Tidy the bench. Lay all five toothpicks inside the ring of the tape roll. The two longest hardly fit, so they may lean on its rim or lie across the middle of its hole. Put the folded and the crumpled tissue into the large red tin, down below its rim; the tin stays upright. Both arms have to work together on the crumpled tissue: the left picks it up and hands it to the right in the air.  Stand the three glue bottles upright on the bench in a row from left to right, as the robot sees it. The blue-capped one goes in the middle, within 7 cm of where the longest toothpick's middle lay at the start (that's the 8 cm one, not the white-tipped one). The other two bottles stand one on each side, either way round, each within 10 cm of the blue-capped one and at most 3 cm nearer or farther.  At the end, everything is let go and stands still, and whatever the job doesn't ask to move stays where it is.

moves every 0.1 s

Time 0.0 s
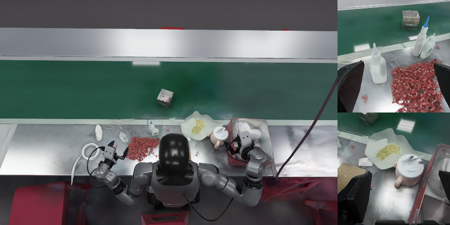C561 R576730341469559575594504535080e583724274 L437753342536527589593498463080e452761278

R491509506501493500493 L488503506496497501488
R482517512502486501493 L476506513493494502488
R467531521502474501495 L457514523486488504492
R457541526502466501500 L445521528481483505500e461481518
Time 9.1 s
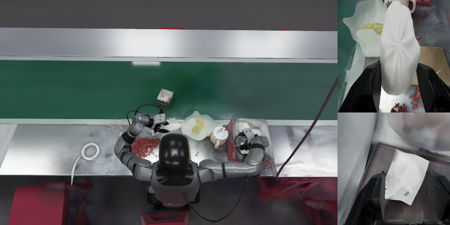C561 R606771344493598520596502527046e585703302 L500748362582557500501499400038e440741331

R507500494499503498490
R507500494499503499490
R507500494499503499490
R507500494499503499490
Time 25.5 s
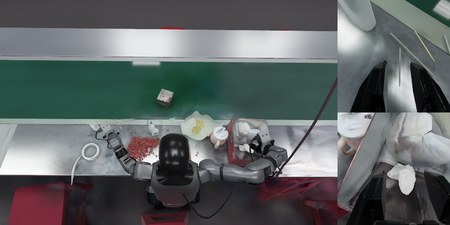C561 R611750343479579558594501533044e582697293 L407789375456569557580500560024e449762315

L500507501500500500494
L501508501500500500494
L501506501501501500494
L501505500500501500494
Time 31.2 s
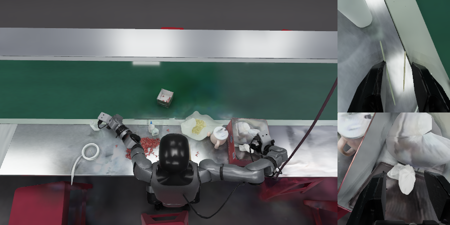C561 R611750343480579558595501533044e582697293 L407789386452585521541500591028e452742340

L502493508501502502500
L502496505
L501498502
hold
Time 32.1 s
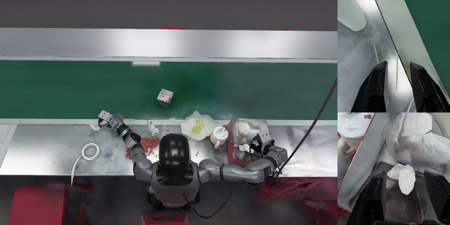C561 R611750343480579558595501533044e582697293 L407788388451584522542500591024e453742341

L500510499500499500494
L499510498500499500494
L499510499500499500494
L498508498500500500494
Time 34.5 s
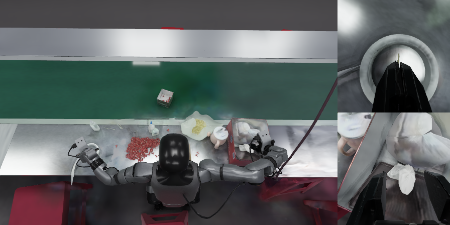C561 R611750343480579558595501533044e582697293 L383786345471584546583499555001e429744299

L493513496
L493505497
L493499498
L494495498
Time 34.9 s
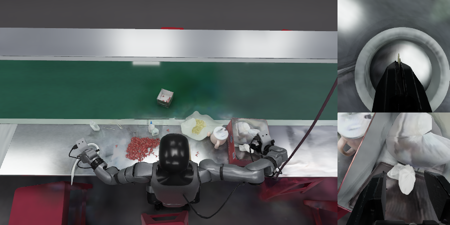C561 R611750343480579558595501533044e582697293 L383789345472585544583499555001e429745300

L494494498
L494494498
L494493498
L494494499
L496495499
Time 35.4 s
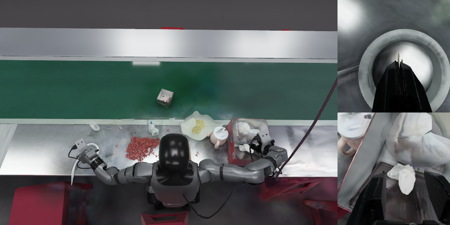C561 R611750343480579558595501533044e582697293 L382788345471585545583499556001e429745299

L497497500
L498498500
hold
hold
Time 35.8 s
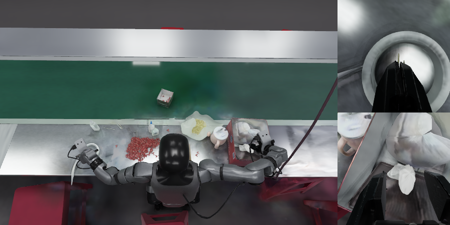C561 R611750343480579558595501533044e582697293 L382788344470584545583499556001e429745299

hold
L500500500499500500529
L500500500499500500529
L501488502501500501519
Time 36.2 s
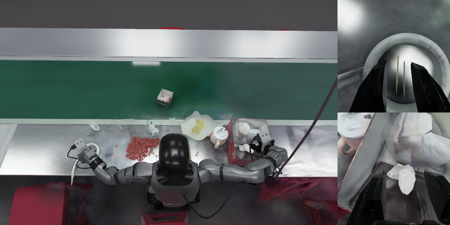C561 R611750343480579558595501533044e582697293 L381787345470584545583500556028e429745300

L503477503503500502500
L511470521509500504500
L520471539513500505500
L531482556514499505500
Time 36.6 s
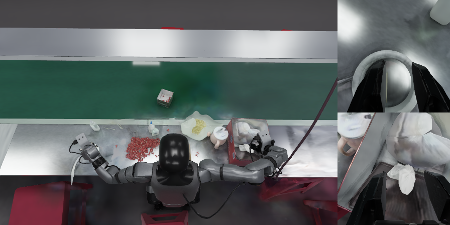C561 R611750343480579558595501533044e582697293 L386779353466577553583498556029e431747303

L536490562512498505500
L541500563506496502500
L543505560499494499500
L546511553492492494500
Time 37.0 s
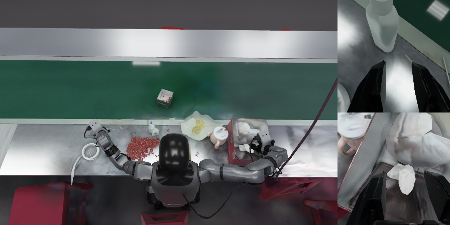C561 R611750343480579558595501533044e582697293 L398777374463571559580492560029e439754317

L547517548487491491500
L541523537486492490500
L535525529487494492500
L521522517492497496500
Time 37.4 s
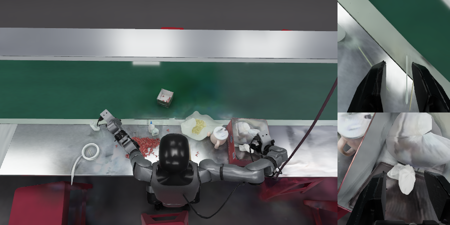C561 R611750343480579558595501533044e582697293 L413784389466583544571492570029e450748335

L513519512496499498500
L506509508
L507502508
L507496508501503501500
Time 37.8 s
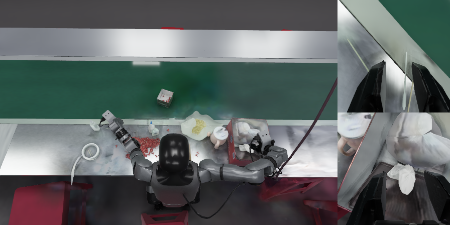C561 R611750343480579558595501533044e582697293 L414789389467585540569493572029e451748336

L507495508501503501500
L506494508501503501500
L506494508501503502500
L505495507
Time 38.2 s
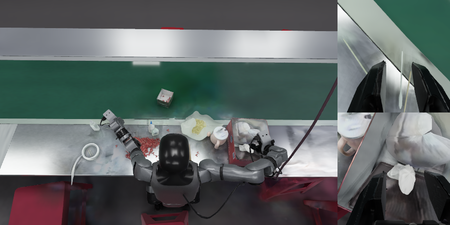C561 R611750343480579558595501533044e582697293 L415788390467585541570493571029e452747337

L502496505
L502498503
hold
hold
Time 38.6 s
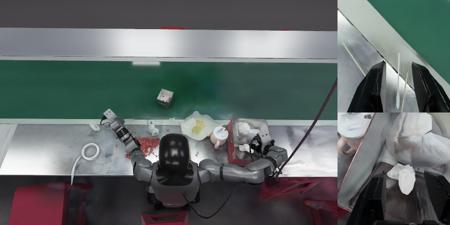C561 R611750343480579558595501533044e582697293 L416787391466584541571494570029e452747337

hold
L501503500500499500495
L501506500500499500495
L500508500500499500494
L499510499500499499494
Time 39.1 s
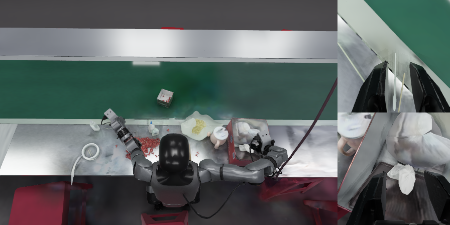C561 R611750343480579558595501533044e582697293 L416788392466584542571493570022e453748337

L499512498499500499494
L499512498500500500494
L498509497499499500494
L498506497499499500494
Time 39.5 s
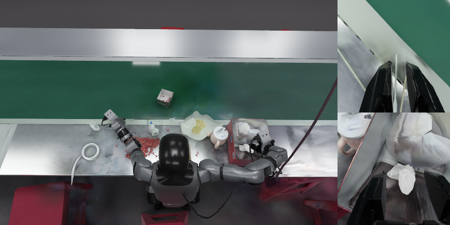C561 R611750343480579558595501533044e582697293 L416790392465584543570493571014e452748336

L500506496498500499494
L501506496498500499495
L501505496499500499495
L502506496499500499495
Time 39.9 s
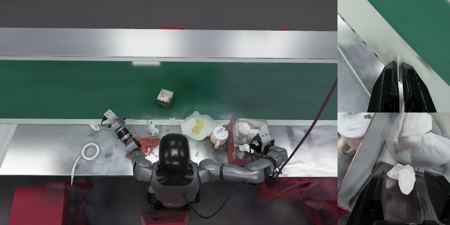C561 R611750343480579558595501533044e582697293 L415790392465583542570493571004e452748336

L501493495500500500495
L499480494500500501500
L488465483506498508500
L475455475513496515500
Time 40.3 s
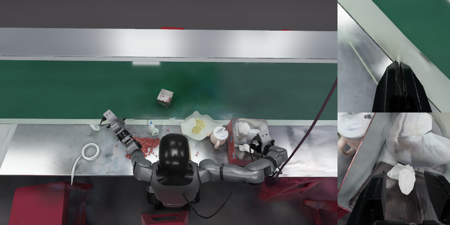C561 R611750343480579558595501533044e582697293 L414785387461581544570495571001e453751334

L464452462518495522500
L459452457520496525507
L457463450516497520500
L455472448512498514500
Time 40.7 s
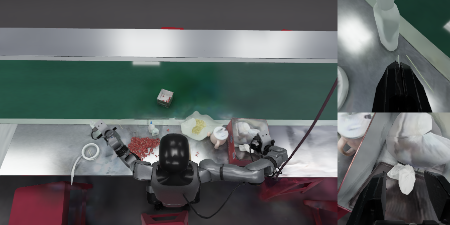C561 R611750343480579558595501533044e582697293 L399775371442562553567500574001e449760319

L454486446504498504500
L455498445499498497500
L461507451495498493500
L468514455494498492500
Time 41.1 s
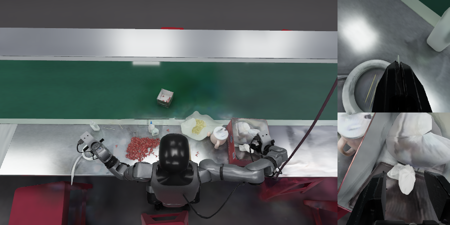C561 R611750343480579558595501533044e582697293 L385775353443565550567501574001e440758306

L479517471496498494500
L486518482498498496500
L492518492
L494518493
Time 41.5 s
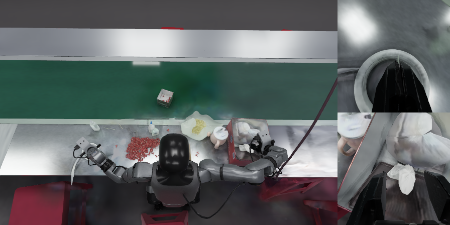C561 R611750343480579558595501533044e582697293 L382782349447570548567499575001e438757302

L495515495
L493512494
L493506494
L493501493
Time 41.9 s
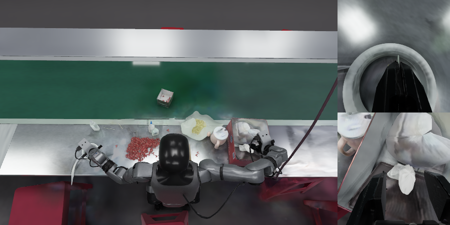C561 R611750343480579558595501533044e582697293 L382787349447570549567499574001e439758302

L494498493
L494497493
L494497493
L494497493
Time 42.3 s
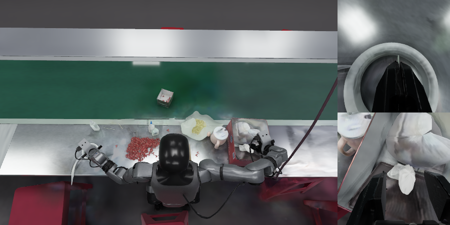C561 R611750343480579558595501533044e582697293 L382787348447570548567499575001e439758301

L494496494
L496497496
L497497498
L498498500
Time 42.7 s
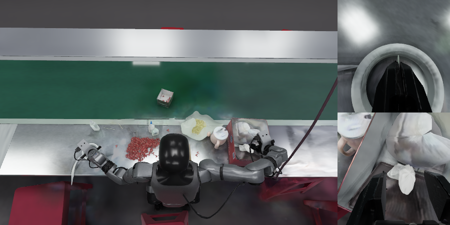C561 R611750343480579558595501533044e582697293 L381787347446569548566500575001e439758301

hold
hold
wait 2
L500500500500500499529
L500500500500500499529
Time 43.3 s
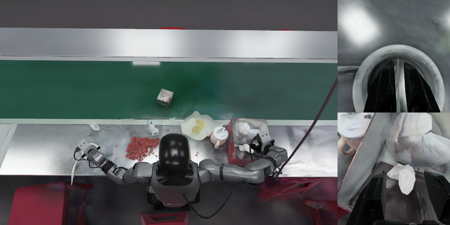C561 R611750343480579558595501533044e582697293 L380786347445569547566500575018e439758301

L502488501501500501519
L503476503503500503500
L514471520505503505500
L525476536506505505500
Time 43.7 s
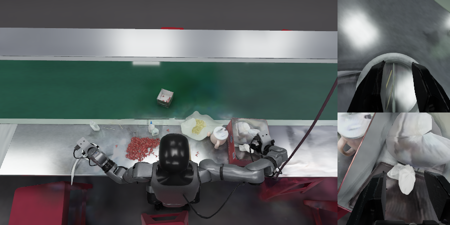C561 R611750343480579558595501533044e582697293 L382779351443565550566500575029e440758303

L540488551505508504500
L549499558502510503500
L556505559500510501500
L558506557498509501500
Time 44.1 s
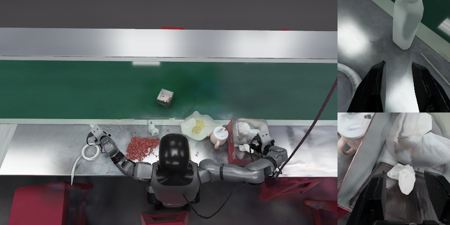C561 R611750343480579558595501533044e582697293 L399778370447561559573498568029e447762313

L561510549495508498500
L562512543493508497500
L555515533492507496500
L547518527493506497500
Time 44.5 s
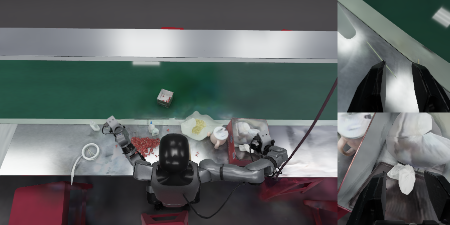C561 R611750343480579558595501533044e582697293 L418782382453567558577499564029e457763322

L531519517495505498500
L520517513498504499500
L510508509
L509504507
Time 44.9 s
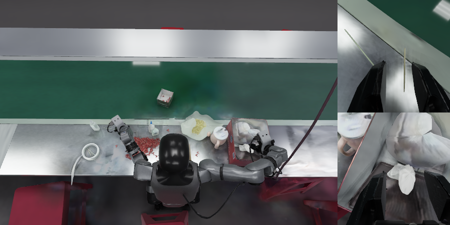C561 R611750343480579558595501533044e582697293 L422787385455570556578500563029e460763323

L508500506
L508499506
L508499505
L507499505
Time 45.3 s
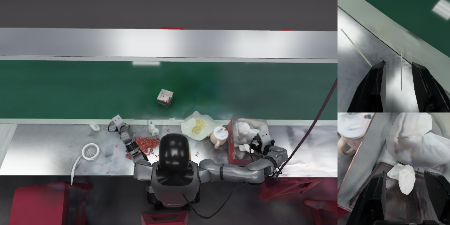C561 R611750343480579558595501533044e582697293 L423788385456570556579500561029e461763323

L504498504
L502498503
L501499501
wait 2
L500502500500500500495
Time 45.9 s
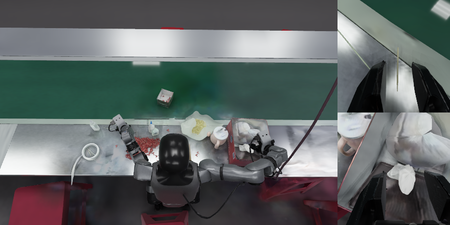C561 R611750343480579558595501533044e582697293 L424787386456569557579500561028e461763323

L500505500500500500495
L500508499500500500494
L499511498499500500494
L499511498500500500494
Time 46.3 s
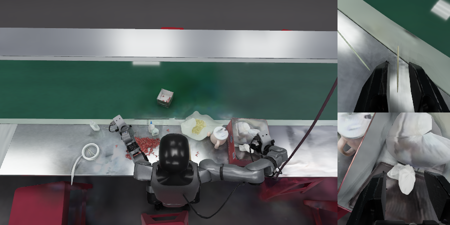C561 R611750343480579558595501533044e582697293 L424789386456569557579500561020e461763323

L499511499500500500494
L499508499500500501494
L500505499499500500494
L501505497498500500494
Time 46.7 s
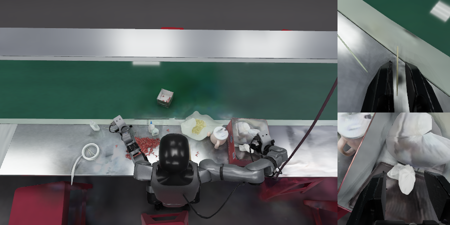C561 R611750343480579558595501533044e582697293 L424790387456568559580500561012e461764322

L500505496498500499495
L500505497498500499495
L500505497498500499495
L498493495499500500495
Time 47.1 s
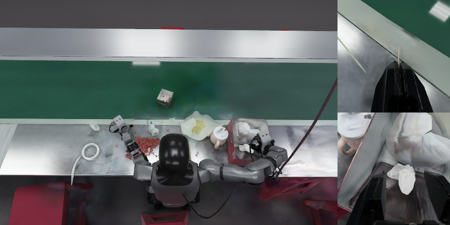C561 R611750343480579558595501533044e582697293 L424790387456568559580499560001e460764322

L496480493499501500500
L481467485503506503500
L466457481509511505500
L454462471511515505500
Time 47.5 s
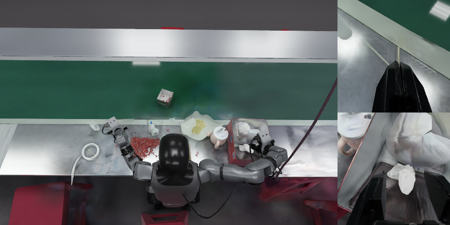C561 R611750343480579558595501533044e582697293 L415782379458566562584503554001e452762316

L454469465511517503507
L453477457508515500500
L454480453505512498500
L455487448500508496500
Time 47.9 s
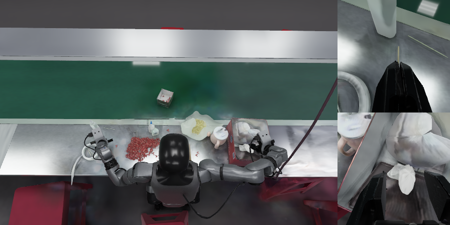C561 R611750343480579558595501533044e582697293 L399779362469566569592502539001e437756298

L456491446497506495500
L462497453496504496500
L467503461495503497500
L477510476496502498500
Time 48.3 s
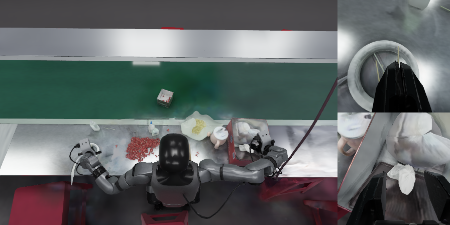C561 R611750343480579558595501533044e582697293 L388781346479573564594498533001e431747289

L483515486496501500500
L491516494
L492512497498500501500
L493504498
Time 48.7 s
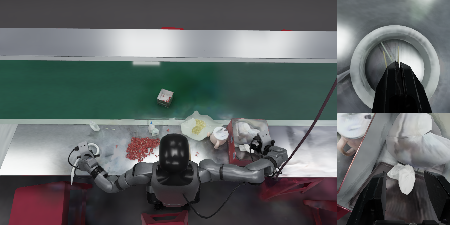C561 R611750343480579558595501533044e582697293 L386788344481577561595498532001e431747290

L494499498
L494493499501499503500
L494492500502499503500
L494492500502499503500
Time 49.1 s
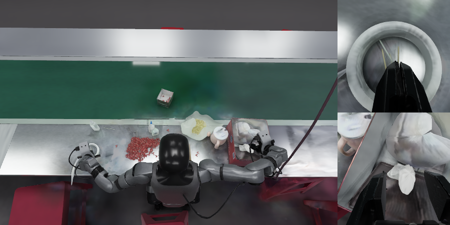C561 R611750343480579558595501533044e582697293 L386789344481577561595498532001e431747291

L494493499
L494493499
L496495500
L498497500
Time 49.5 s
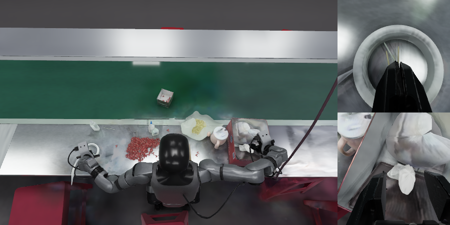C561 R611750343480579558595501533044e582697293 L385788344480576562594499533001e431747291

L499498500
hold
hold
hold
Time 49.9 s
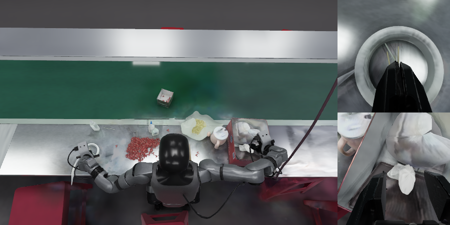C561 R611750343480579558595501533044e582697293 L385787344479576562594499533001e431746290

L500500500500500500529
L500500500500500500529
L500487502502499500519
L500474504504498501500
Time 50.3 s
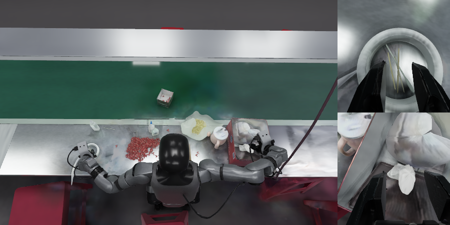C561 R611750343480579558595501533044e582697293 L384785344478575562594500533029e431747291

L505469522507487502500
L511472539510477503500
L519485552509467502500
L522497552503461501500
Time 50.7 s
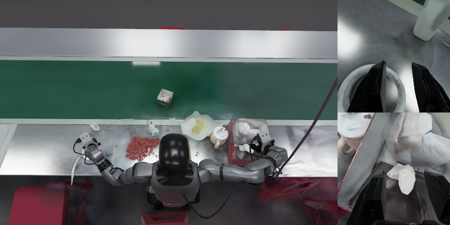C561 R611750342480579558595501533044e582697293 L388776360458566562580496559029e436753303

L528506547495459497500
L530511540489460494500
L533514531486463489500
L533516526486466486500
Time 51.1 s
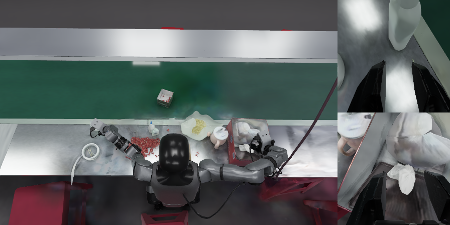C561 R611750342480579558595501533044e582697293 L399779375442575531542495590029e453753332

L529516522488472487500
L526518521491478489500
L518517516495487494500
L512514514498495498500
